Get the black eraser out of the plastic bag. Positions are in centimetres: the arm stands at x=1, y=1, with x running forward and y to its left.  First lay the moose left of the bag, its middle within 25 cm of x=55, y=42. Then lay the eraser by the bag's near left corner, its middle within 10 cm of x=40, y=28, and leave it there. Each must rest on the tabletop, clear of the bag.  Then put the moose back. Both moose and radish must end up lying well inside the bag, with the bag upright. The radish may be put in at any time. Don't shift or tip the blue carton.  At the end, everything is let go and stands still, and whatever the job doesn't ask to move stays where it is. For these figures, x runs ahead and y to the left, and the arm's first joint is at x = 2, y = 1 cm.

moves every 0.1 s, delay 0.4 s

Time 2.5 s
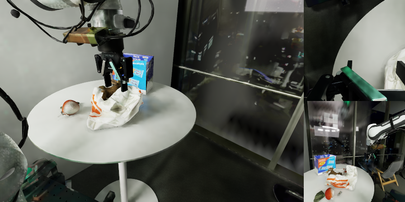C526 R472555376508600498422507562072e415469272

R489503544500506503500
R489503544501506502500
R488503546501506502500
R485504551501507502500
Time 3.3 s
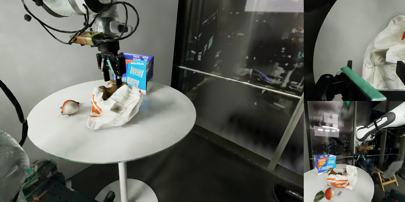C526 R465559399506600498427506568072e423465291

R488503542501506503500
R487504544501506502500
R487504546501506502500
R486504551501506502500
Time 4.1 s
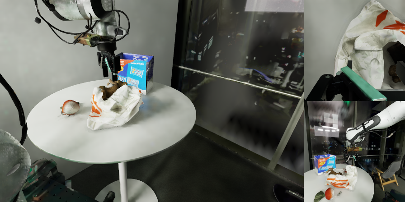C526 R457562421503600499433503574072e430466309

R492503541500505500500
R491504542500505500500
R491504543499506500500
R489504548499506500500
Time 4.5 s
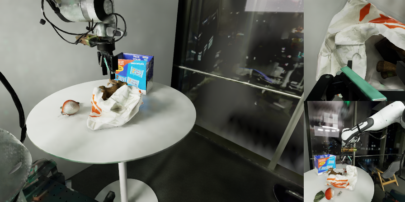C526 R453564433502600499436502577072e433469318

R491502538499505500500
R491503536498505501500
R493502533498505501500
R494500531498505500500
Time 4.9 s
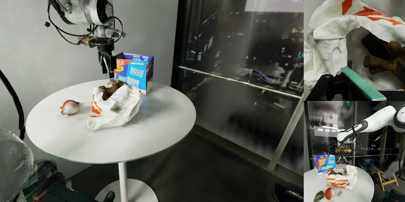C526 R449566444501600501439500579072e436473328

R494500529498504500500
R495500525498504500500
R497499518498503500500
R499498514498503499500
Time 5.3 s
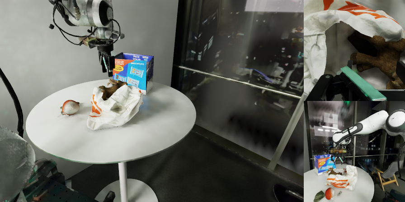C526 R446568454500600502442499581072e438477336

R499498512498503499500
R499497511498503499500
R498498511498503499500
R499498511498503499500
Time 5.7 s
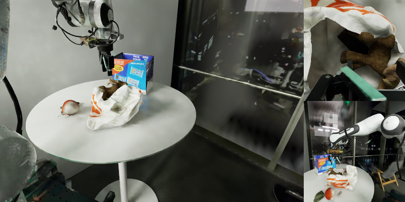C526 R444569461499600502444498583072e439481342

R499498511498503499500
R500498508498502499500
R501498506498502499500
R502497503
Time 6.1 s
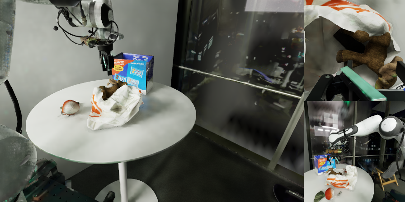C526 R443570463499600502445498583072e439483345

R502496502498502499500
R502496501
R502496501
R501497501
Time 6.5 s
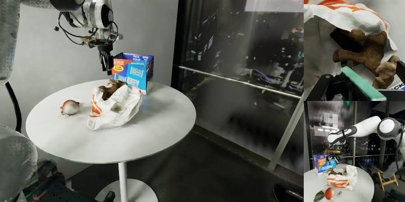C526 R442570466499600502445498584072e439485347

hold
hold
hold
hold
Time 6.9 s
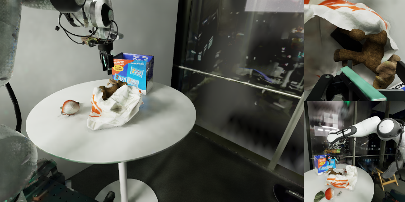C526 R443569466500600501446499584072e439485347

hold
hold
hold
R500505499504499501500
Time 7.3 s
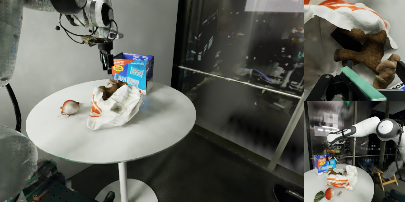C526 R443569466500600500447500585072e439486348

R499510499507499502500
R498519499514499504500
R497526495519498505500
R496530490520498506500
R496530485520497506500
R496534486514498504500
R496536489509498502500
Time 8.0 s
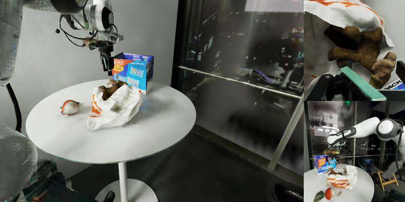C526 R442573469499600507447493584072e439485347

R496527491505498502500
R496525497504498501500
R496523501503498501500
R497519503503498501500
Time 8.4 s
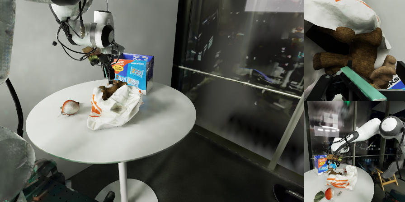C526 R442584470495597523447478582072e440482343

R498519504503498501500
R499517505503498500500
R500516505503498500500
R500512505503498500500
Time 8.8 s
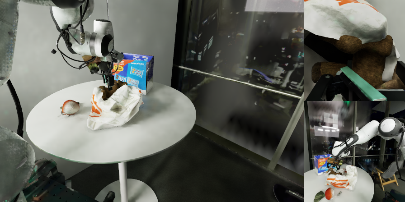C526 R440593469494597524447476582072e441484345

R501510505504498499500
R502508506504498499500
R502508506503498499500
R502509506503498499500
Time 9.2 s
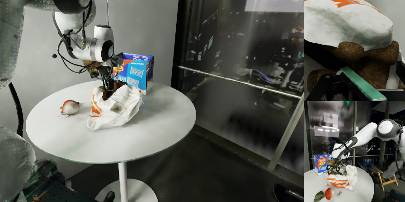C526 R440597470493597524447476582072e441486347

R502509506503499499500
R502507506503499499500
R502504505503499499500
R502502504503499499500
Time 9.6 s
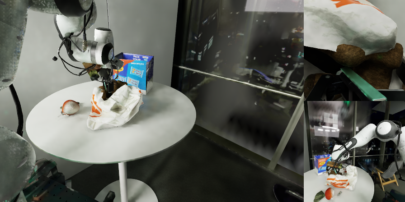C526 R439600470493597524447476581072e442487349

R503500504503499500500
R503500504503499500500
R503500503503499500500
R502500502
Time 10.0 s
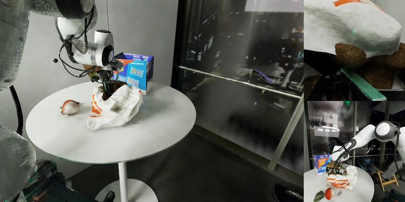C526 R439602471493597524447476581072e442488350

hold
hold
R501500498
R500500497
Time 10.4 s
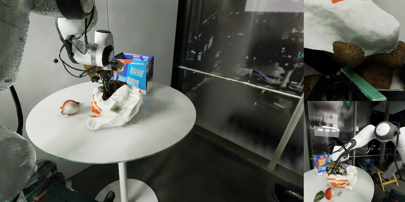C526 R439602472493596525447475581072e442488350

R500500497
R500500497
R499499497
R499499498
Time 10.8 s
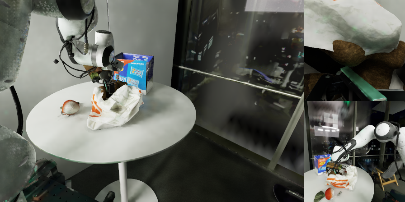C526 R440602472493596526446474580072e442488350

R498498498
R498498499
R499498499
R499498499500500500460
